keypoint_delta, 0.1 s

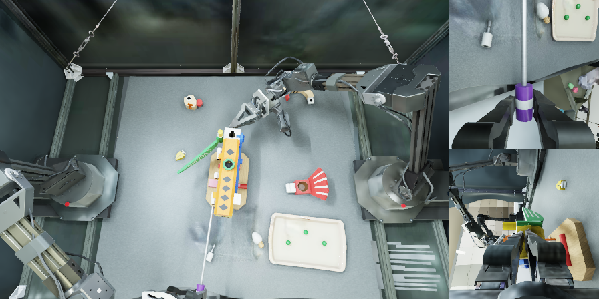R 21 704 311, -77 12 -63, 7 99 10, 0. L -63 690 -125, 58 82 6, 82 -57 -11, 16. Camera 828, 0 95 32, 100 0 0

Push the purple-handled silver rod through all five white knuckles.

L500498502488509500513492497
